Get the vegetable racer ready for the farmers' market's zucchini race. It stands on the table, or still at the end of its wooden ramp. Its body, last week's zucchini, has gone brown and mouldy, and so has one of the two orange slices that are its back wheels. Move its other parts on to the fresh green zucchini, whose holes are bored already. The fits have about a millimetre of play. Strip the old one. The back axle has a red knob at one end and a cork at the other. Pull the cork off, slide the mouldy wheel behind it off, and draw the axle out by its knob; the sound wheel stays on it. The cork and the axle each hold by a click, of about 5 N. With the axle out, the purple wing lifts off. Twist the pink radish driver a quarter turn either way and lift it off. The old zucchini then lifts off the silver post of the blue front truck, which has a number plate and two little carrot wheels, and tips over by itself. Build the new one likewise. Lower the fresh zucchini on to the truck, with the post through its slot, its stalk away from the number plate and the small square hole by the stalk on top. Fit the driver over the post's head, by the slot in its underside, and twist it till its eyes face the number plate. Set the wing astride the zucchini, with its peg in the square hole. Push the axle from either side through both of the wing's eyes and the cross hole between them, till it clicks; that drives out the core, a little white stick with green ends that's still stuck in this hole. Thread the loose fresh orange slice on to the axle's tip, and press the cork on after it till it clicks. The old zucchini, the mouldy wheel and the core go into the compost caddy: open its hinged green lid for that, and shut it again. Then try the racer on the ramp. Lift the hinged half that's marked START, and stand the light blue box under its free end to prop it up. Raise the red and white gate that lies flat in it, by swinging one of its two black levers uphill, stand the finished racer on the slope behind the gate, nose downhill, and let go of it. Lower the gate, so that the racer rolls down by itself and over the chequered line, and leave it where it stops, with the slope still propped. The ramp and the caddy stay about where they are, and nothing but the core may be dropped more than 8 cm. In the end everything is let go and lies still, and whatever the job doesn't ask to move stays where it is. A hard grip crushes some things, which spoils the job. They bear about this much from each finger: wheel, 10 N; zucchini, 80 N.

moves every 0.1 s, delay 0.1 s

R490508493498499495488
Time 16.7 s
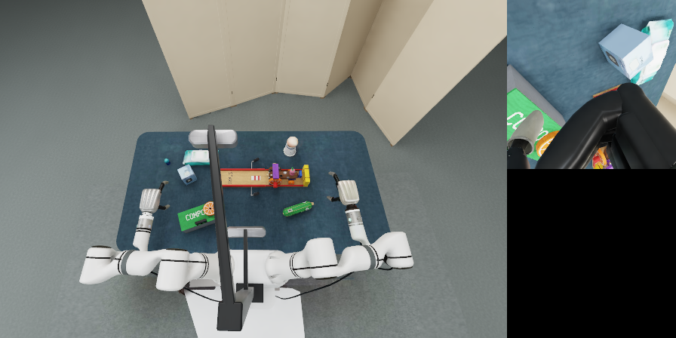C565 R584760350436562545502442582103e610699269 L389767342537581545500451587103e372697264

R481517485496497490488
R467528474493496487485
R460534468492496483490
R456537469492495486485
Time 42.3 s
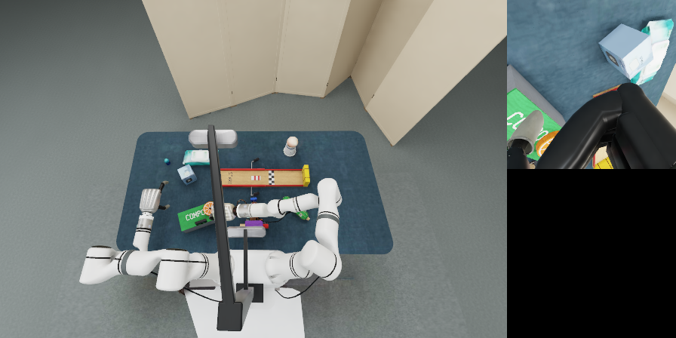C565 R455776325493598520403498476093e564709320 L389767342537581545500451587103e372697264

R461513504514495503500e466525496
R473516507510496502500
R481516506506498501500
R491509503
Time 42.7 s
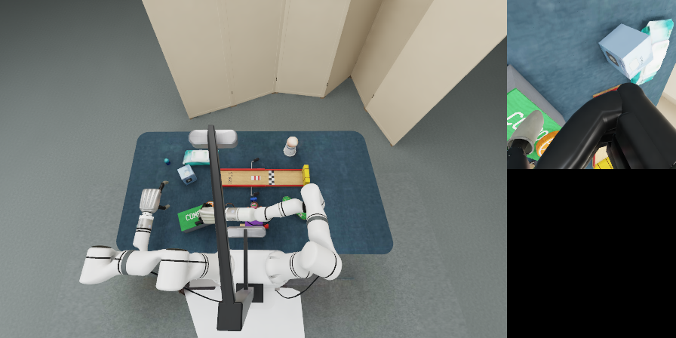C565 R441782328488592537405500470091e553719319 L389767342537581545500451587103e372697264

R497503499
hold
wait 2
R498507504
R498515507
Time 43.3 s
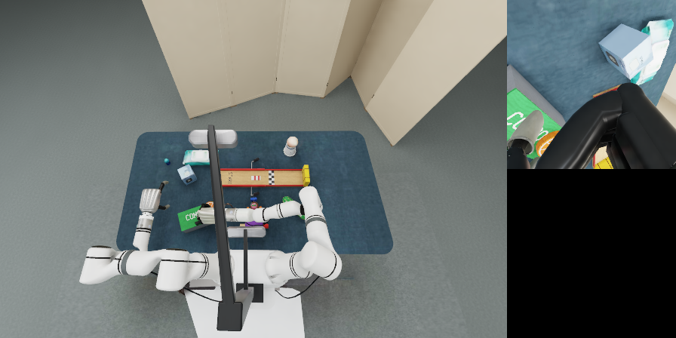C565 R439784329488591539405500470091e551723316 L389767342537581545500451587103e372697264

R498519508
R497519507
R498515505
R498511503
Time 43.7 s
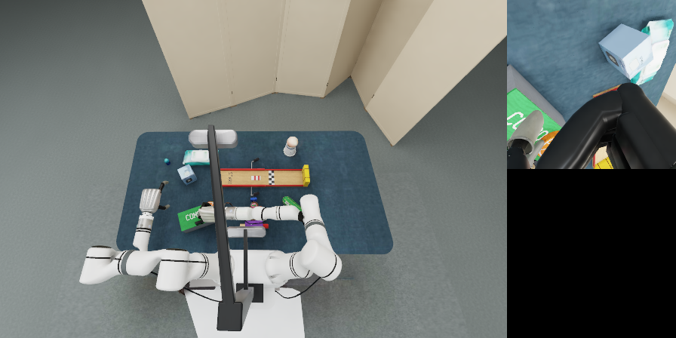C565 R439791332488591539405500470091e551731311 L389767342537581545500451587103e372697264

R498506501499500501480
R499502500499500501480
R500500500500500500495
hold
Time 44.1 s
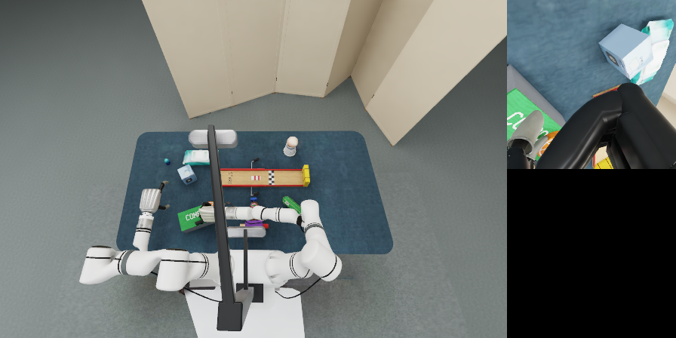C565 R438793333487591539405499470072e551735307 L389767342537581545500451587103e372697264

hold
hold
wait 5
R500486500
R500473500
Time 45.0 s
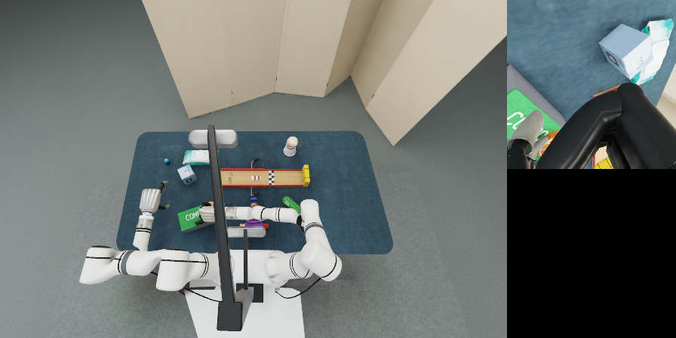C565 R438792333488591538405500470072e551734308 L389767342537581545500451587103e372697264

R504472505498486499500
R509479509494473497500
R527469507499472499500
R538453497503472503500
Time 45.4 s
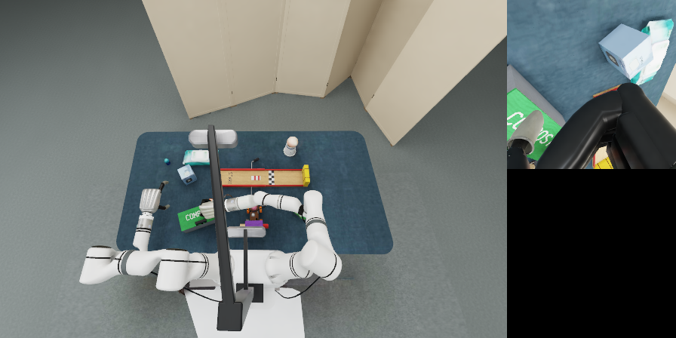C565 R441782334482593533414501450072e554726314 L389767342537581545500451587103e372697264

R538472478506479505500
R533497463508486505500
R517527453504491503500
R503544459500496501500
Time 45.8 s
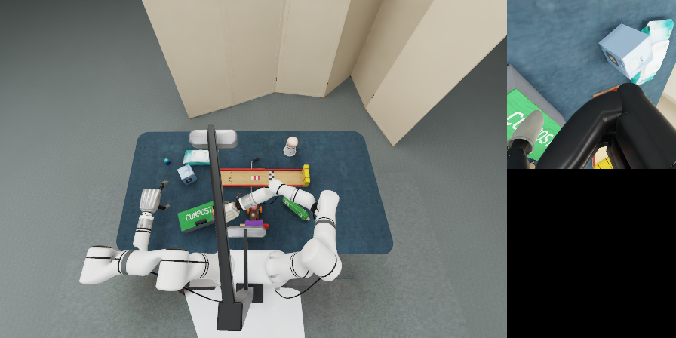C565 R454775324467588535431502428072e565725312 L389767342537581545500451587103e372697264

R493551463497499499500
R490551467495500498500
R488546473495500498500
R489542476496500498500
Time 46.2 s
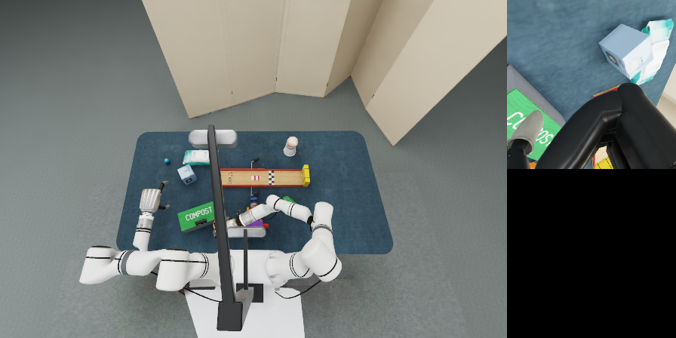C565 R452795311467589531432501426072e562736304 L389767342537581545500451587103e372697264

R491534481497500498500
R493530484497500498500
R495522492
R498517495
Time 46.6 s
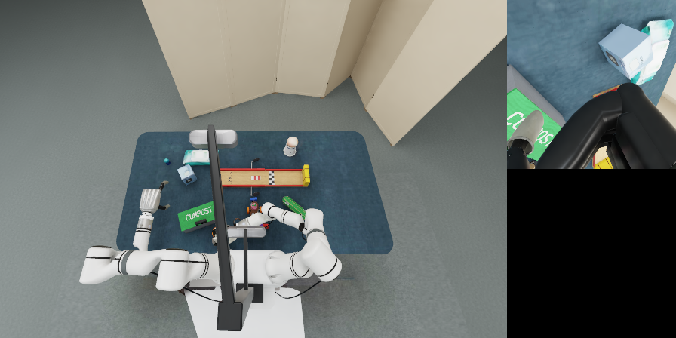C565 R449810304470591529432501426072e554741300 L389767342537581545500451587103e372697264

R499509499
R500504498
R499500499499500501519
R499500499500500501519
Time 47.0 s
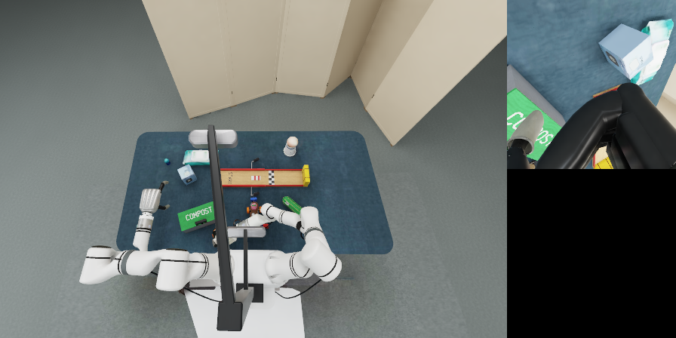C565 R449812304470591528432500427073e551740301 L389767342537581545500451587103e372697264

R499500498500500500510
R499499498500500500505
hold
hold
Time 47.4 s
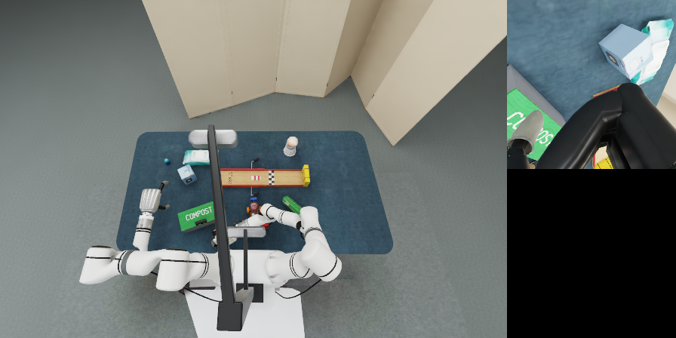C565 R448812304470591528432500427082e552740302 L389767342537581545500451587103e372697264

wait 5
R504489497 L507501495500506505494
R508477493 L514503490499511510494
R512469509 L524503482499518515493
R514466528 L531503476499524519495
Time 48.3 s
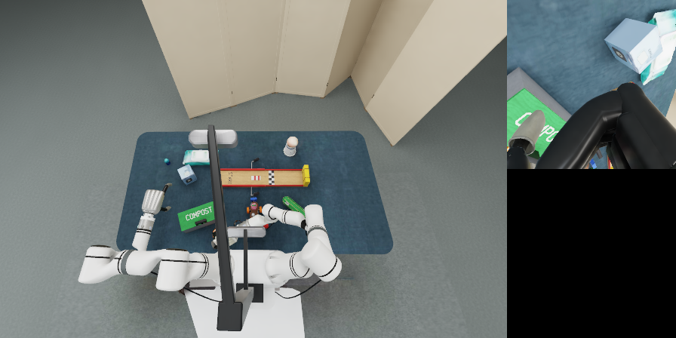C565 R450806302469591527432499427082e557737304 L393768339534585541515453587098e372695264

R516463542 L536504472499526521493
R516462543 L538504471499526522494
R518463538 L540506470498527521492
R520463531 L539508470498527521495
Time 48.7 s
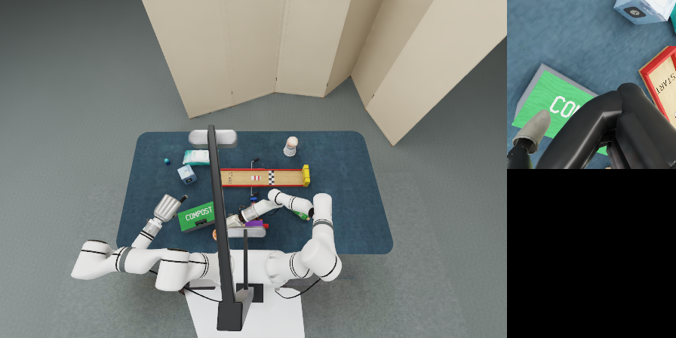C565 R457791317470591528432500427082e563726312 L407770327518594530558465573087e372688268

R519466511 L536511473498524520494
R517470495 L533512476498522518495
R512481485 L527515481498519515500
R508490484 L523517484498517513500
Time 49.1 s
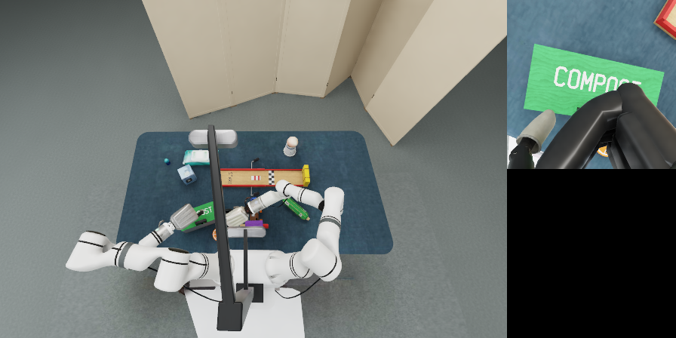C565 R464778320469591528432499427082e571718314 L422774317500597525586487549078e373681273

R504496489 L516519489499512510500
R502499497 L511519494499508507500
L505512498499503503500
L503503500
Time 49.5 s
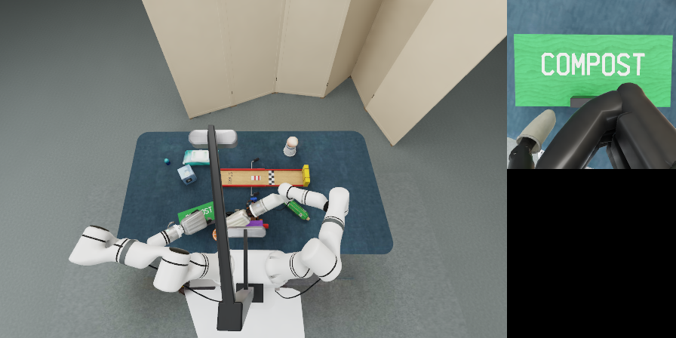C565 R466776317469591528432500427082e575716313 L428782313491597524594500535078e374682276

hold
hold
hold
L500508502
L499516503
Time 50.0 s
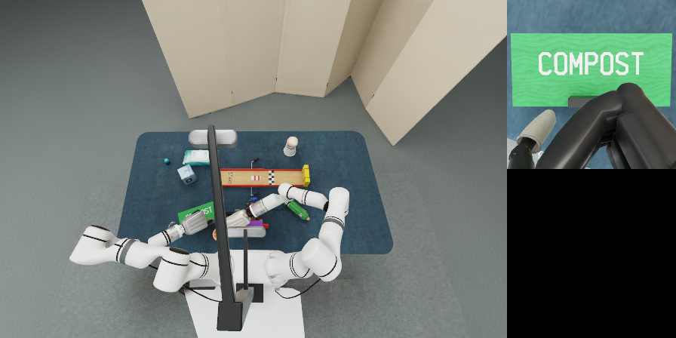C565 R466776317470591528432500427082e575716313 L428783313491597525594500534078e374683277

L498520504
L498519504
L498516503
L499512503
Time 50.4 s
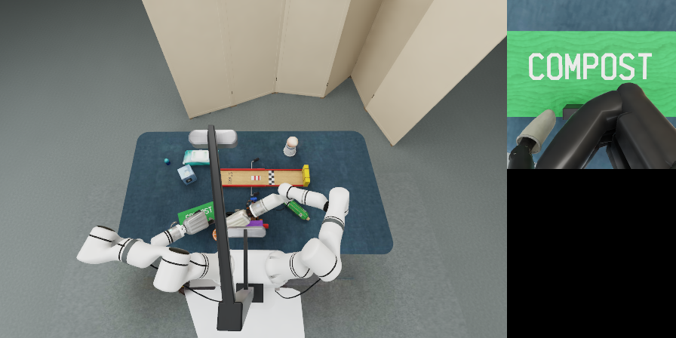C565 R466776317470591528432500427082e575716313 L427790315491597524594500534078e374690278

L500506502500500499460
L500502501500501500460
L500500501500501500485
L500500500500501500484
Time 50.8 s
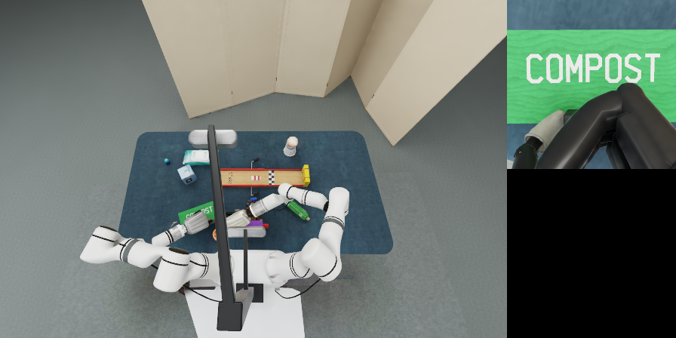C565 R466776317470591528432500427082e575716313 L427792315491597524594500535056e374692278

L500500500500500500484
hold
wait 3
L499495501494500498490
L499490502487500496490
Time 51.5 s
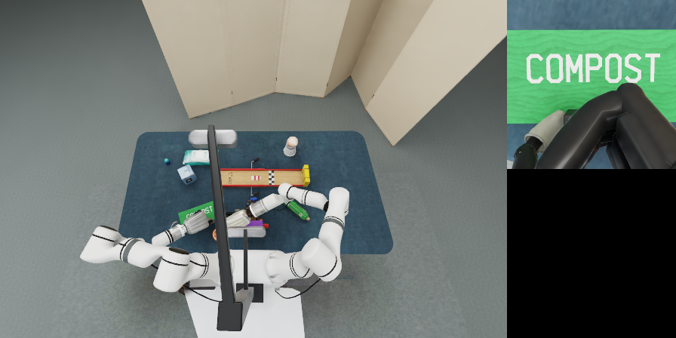C565 R466776317470591528432500427082e575716313 L427792316492597522594499535056e375691279

L498487505485501495490
L497487506485501495490
L497487507486502495490
L497487508486502495490
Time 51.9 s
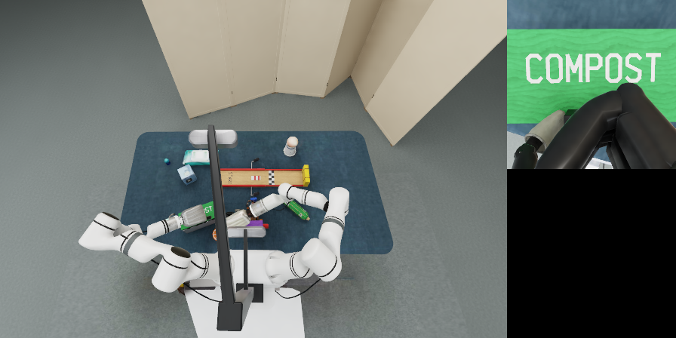C565 R466776317470591528432500427082e575716313 L427787317501600499593499535056e378683288

L497488509486501496490
L497489509485501496490
L496489510485501495490
L496490511486502495490
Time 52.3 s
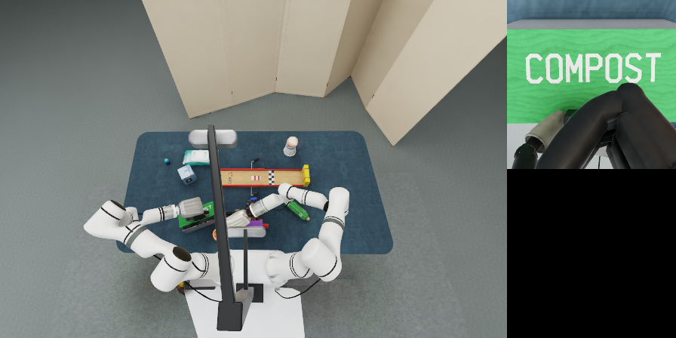C565 R466776317470591528432500427083e575716313 L426782320509596475593500536056e384679296

L496492511486502495490
L496492511485501494490
L497494510487501495490
L498496508490501496490
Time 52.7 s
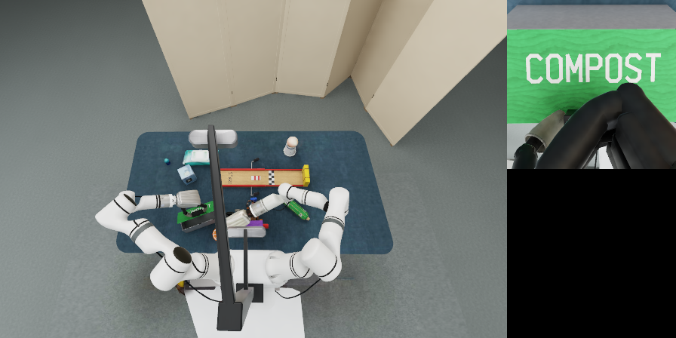C565 R466776317470591528432500427083e575716313 L424778324517587454594500535056e388684302

L499498504495501498490
hold
hold
hold
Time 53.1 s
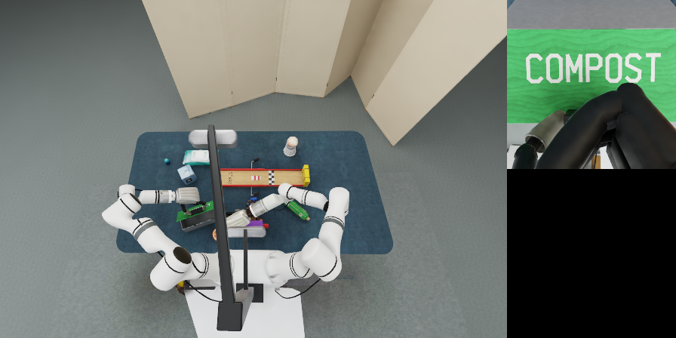C565 R466776317470591528432500427083e575716313 L423777326519584449594500534056e389688304

R495503499500506500500 L500500500499500500524
R491505498500512500500 L500500500499500500524
R486508495500518500500 L500500500500500500513
R483509495500521501500 L500500500500500500505
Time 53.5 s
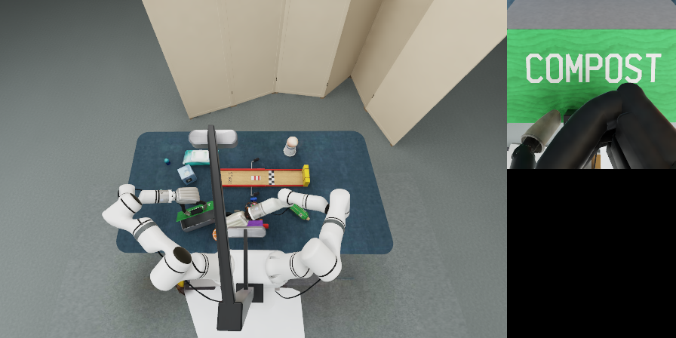C565 R463778317474591532423500436083e576718312 L423778326519584448594500534067e389688304

R482508499501520501505
R482508503500518500505
R484506508500512500500 L498487508
R487504511500507501500 L495475515
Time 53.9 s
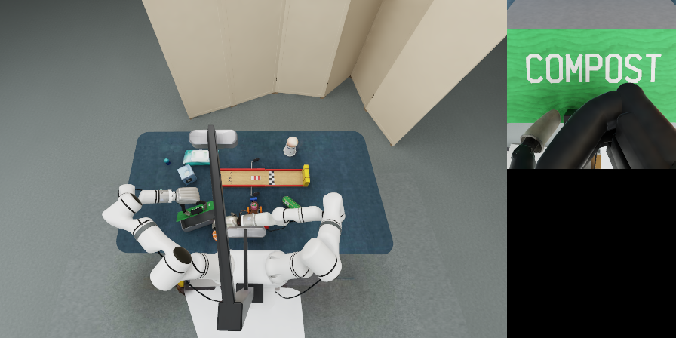C565 R457781317483591538409500458084e572723310 L423777326519583448594500534068e389687304

R493502509500504500500 L484470520506490506500
R497500504 L477471518510480511500
L472484509511474514500
L474498503512472515500
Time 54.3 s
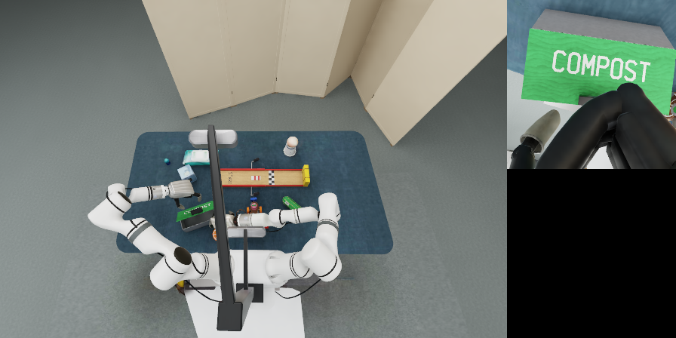C565 R454782320485591539407500463084e569725311 L417766332518590460586505550068e388672299

L477506495509474513500
L480506495508477511500
L484505496506482508500
L487503497504485505500
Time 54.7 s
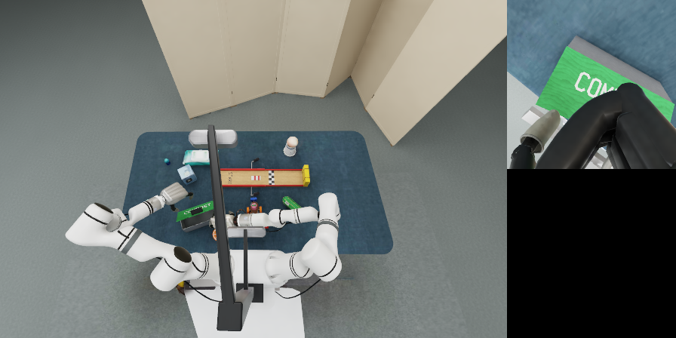C565 R454782320485591539407500463084e569725311 L409768331511597479565509576068e386660287

L492501499502491503500
L497500499500496500500
hold
hold
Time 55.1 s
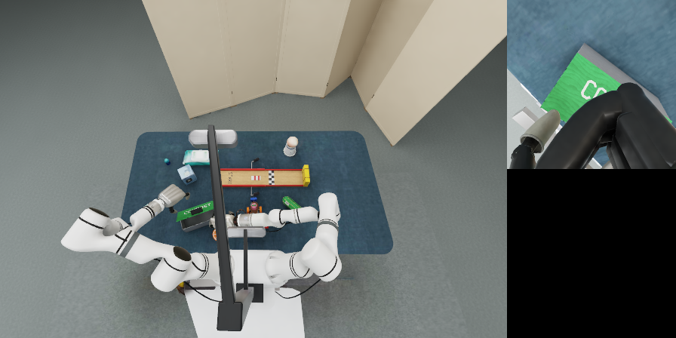C565 R454782320485591539407500463084e569725311 L407769330509598482556509582068e385659283

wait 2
R496500511
R492500522
R491499526
R491499522
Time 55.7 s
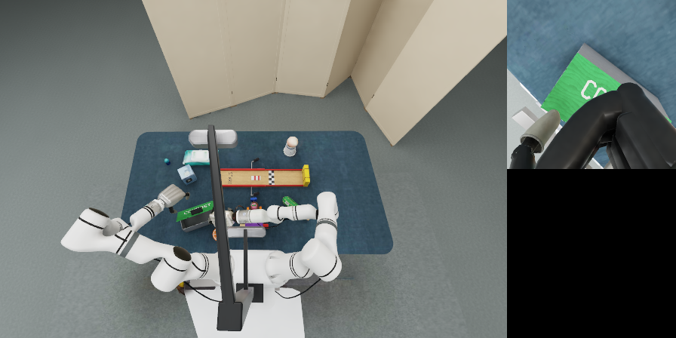C565 R452783326485591539407500463084e567724312 L406769330510598483556509583068e385659283

R492491521
R492483522
R491481527
R490484531
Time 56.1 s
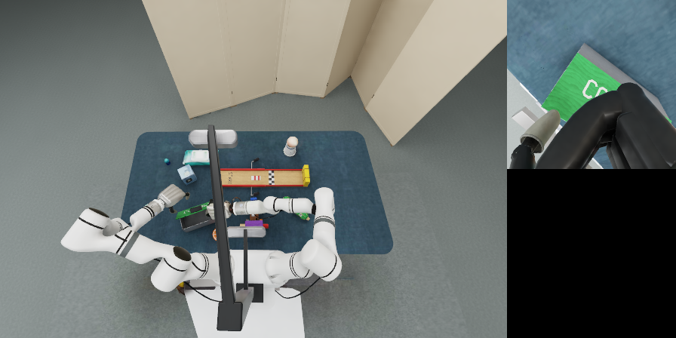C565 R449779334485591538407500463084e563721316 L406769330510598483556509583068e385659283

R489489533
R489494533
R491499527
R493501520
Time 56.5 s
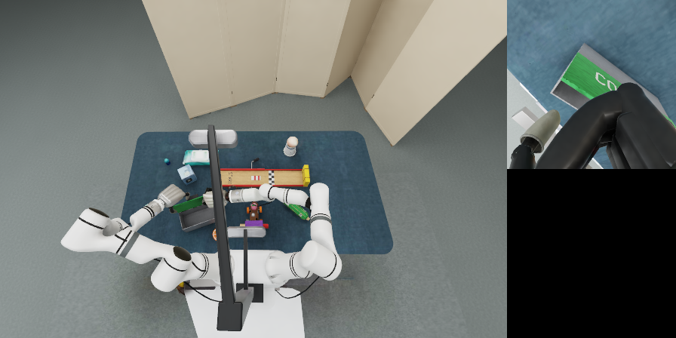C565 R445775347485591539407500463085e557718319 L406769330510598483556509583068e385659283

R496501510
R498500503e498505498
hold
hold
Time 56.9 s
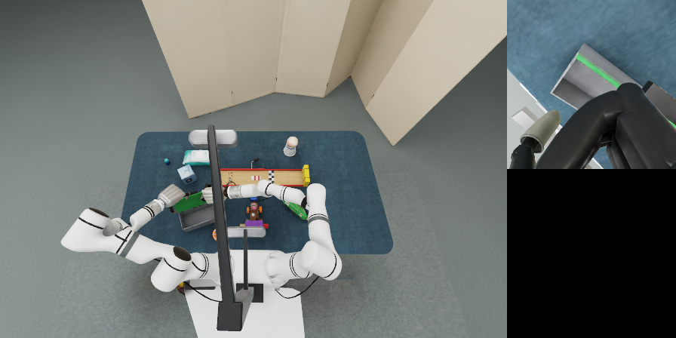C565 R443776350485591538407500463085e554719319 L406769330510598483556509583068e385659283

hold
hold
hold
hold
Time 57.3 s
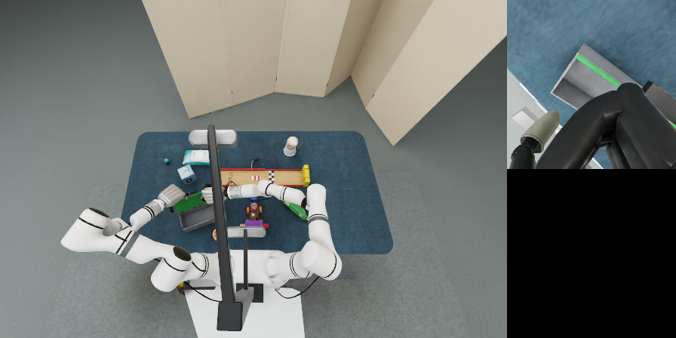C565 R443776350485591539407500463085e555719319 L406769330510598483556509583068e385659283

hold
R501487498
R502474496
R516469493502496500500
R531471491504493499500
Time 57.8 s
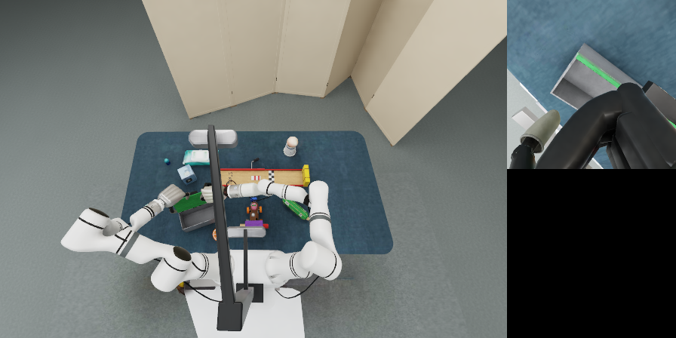C565 R444769349484591538407500462085e558714320 L406769330510598483556509583068e385659283

R548485488505489497500 L515501502499501499496
R557496485506485495500 L530503504499502499500
R561504483506483495491 L551503507498503497500
R559506481507482495491 L561503509496503496500
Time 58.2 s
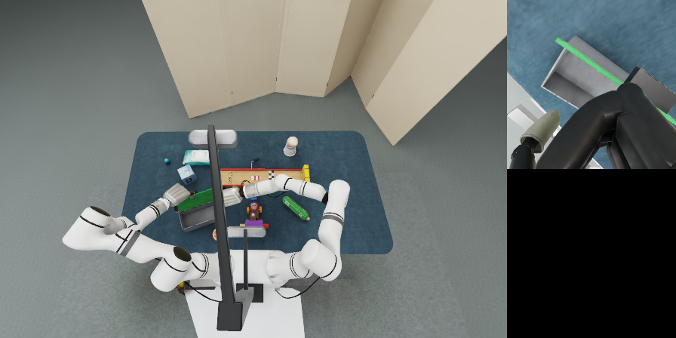C565 R464764343481589542416507446085e574707317 L414769332510598482557509581068e386659285

R558511478507481494484 L567502510496504496492
R557513478508480494488e524500483 L567503509497504497492
R556518477508478494485e518501485 L569504508496503496492
R554521475509477493489 L569504507495503496495
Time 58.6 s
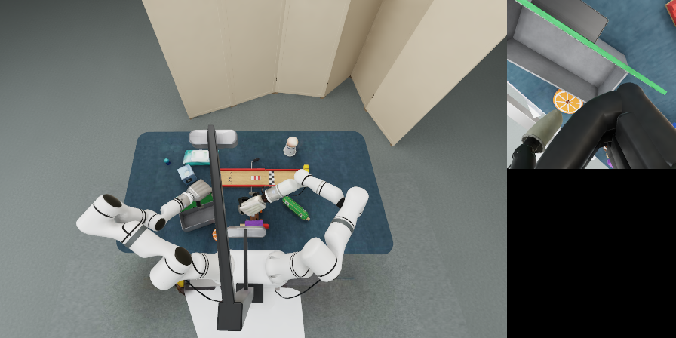C565 R487768334474585546436521426065e585706311 L440771337512597478562510578061e391662296

R550526473509476492485 L569506506496504496493
R548531471509474492489 L569508506497504496495
R538534471509475492500 L564510505497503497500
R529536472509476492500 L560511505497503498500
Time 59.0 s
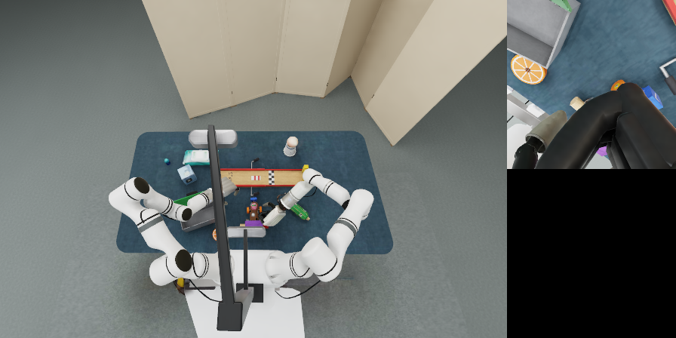C565 R506779323464580548469538413045e588705308 L468773340516595473566510574052e406669312

R513534476507480494500 L550514501497503498500
R501531478506483495500 L543515499498503498500
R492525486504489497500 L530517497
R489520491503493499500 L522516496
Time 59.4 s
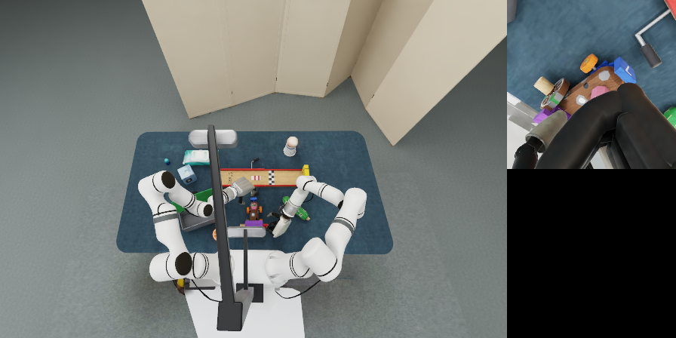C565 R511793314459579545496548412044e585708310 L487779341517594469569511572052e421675321

R493511496501497500500 L510510496
R498504499 L503503498
hold
hold
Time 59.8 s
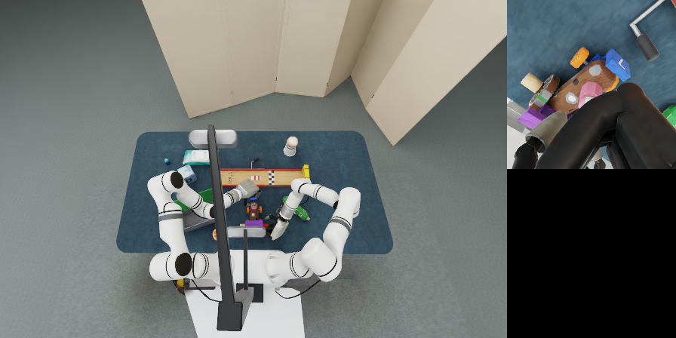C565 R509797313458579545500550413044e582710311 L491782340518593469569511571052e425680322

hold
R499508499 L502511497500501500500
R499517499 L504521494
R500521499 L504526490
R500521500 L504526490
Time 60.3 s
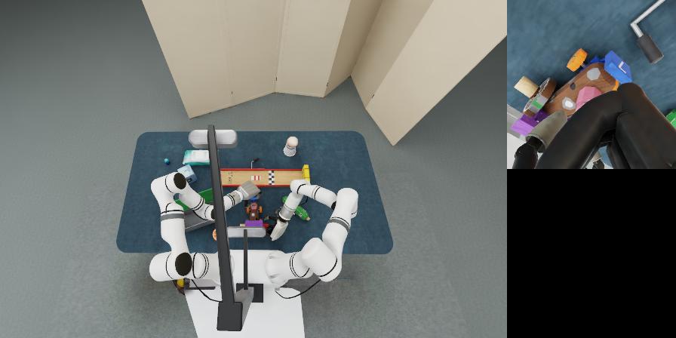C565 R509801313457579544500549413044e581713311 L492787339517593469570511571052e426685323

R500517500 L503522492
R500513500 L502517493
R501507500501500500466 L501509496500501500461
R501503500501500500466 L500503498500501500461
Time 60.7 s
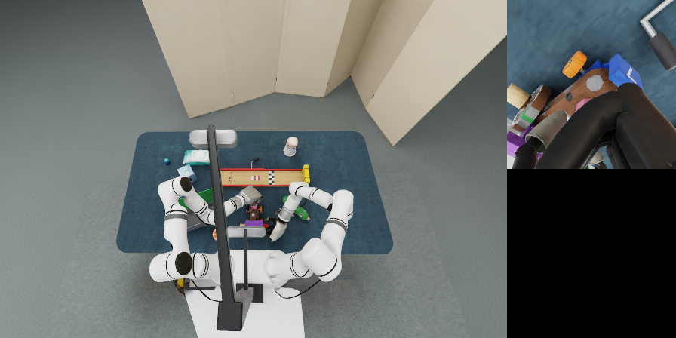C565 R509807313457579544500549413034e579717311 L494795336517593469570511571039e428693324

R500501500500500500490 L500501500500500500488
R500501500500500500490 L500501499500500500488
R500500500500500500490 L500501499500500500488
hold
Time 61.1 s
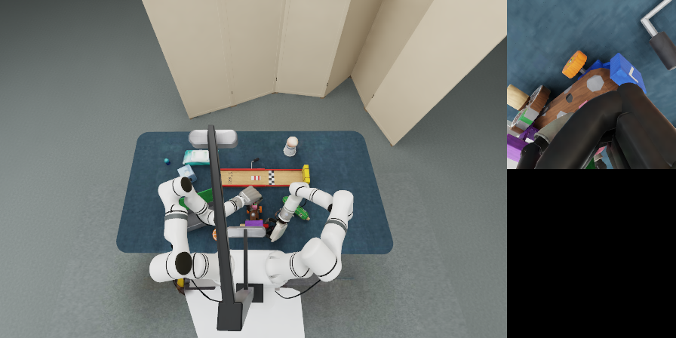C565 R509807313457578545500550413023e579717311 L494796336517593469570510570027e428694324

hold
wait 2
L500500499500507501490
L500500499500513501490
L499500500500516500490
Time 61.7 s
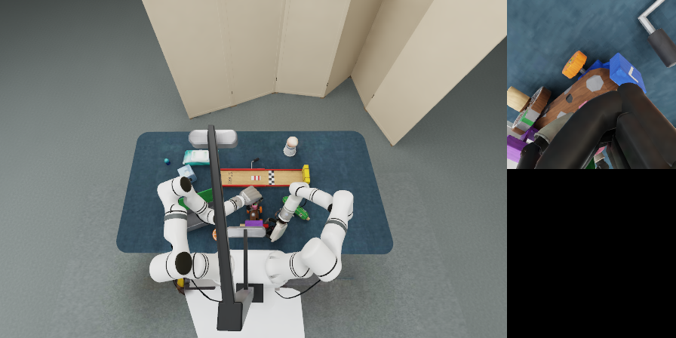C565 R509807313457578545500550413023e579717311 L494796336515594468574510566027e427693323

L498500500500517500490
L498500500500517501490
L499500500500517501490
L499501500501518501490
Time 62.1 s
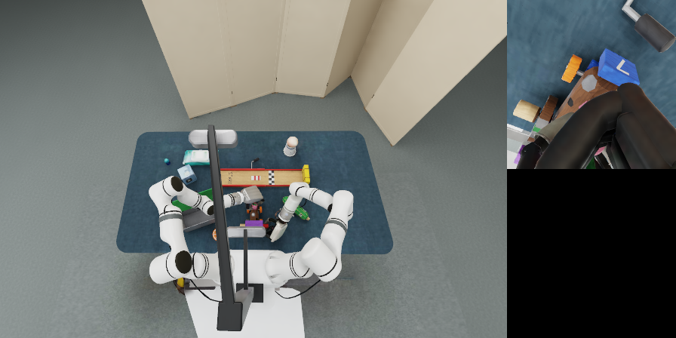C565 R509807313457578545500550413023e579717311 L494796336508593464588511547027e421692322

L498501501502518501490
L498500501502519501490
L499500501503520501490
L500500500504521501490
